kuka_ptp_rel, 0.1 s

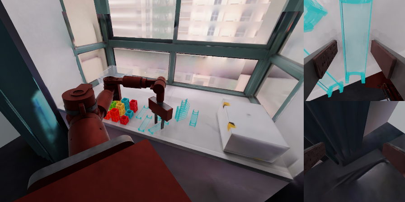R joints 113 -77 -85 -78 17 53 -9, 613 -404 -99, 76 1 -65, 1 -100 0, 94. L joints 5 28 -4 -104 -87 90 -50, 418 514 27, 1 0 -100, 14 -99 0, 52. Torso joints 480. Base. Head 58 33. Camera 78 45 589, 43 71 -55, 86 -52 0

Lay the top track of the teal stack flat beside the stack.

L: PTP_REL {A1 -0.73, A2 0.00, A3 -0.32, A4 0.00, A5 -0.58, A6 0.87, A7 0.00}
L: GRIP(69.6)
